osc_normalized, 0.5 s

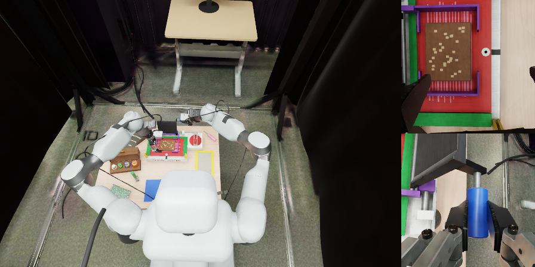R 692 93 176, 36 54 -76, 90 2 44, 20. L 508 218 161, 3 -30 -95, -100 -8 -1, 95. Camera -104 -27 1366, 51 0 -86, 3 -100 2

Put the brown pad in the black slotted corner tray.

[0.000, 0.000, 0.000, 0.000, 0.000, 0.000, 0.85, 0.139, -0.126, 0.020, 0.085, 0.013, -0.075, -0.91]
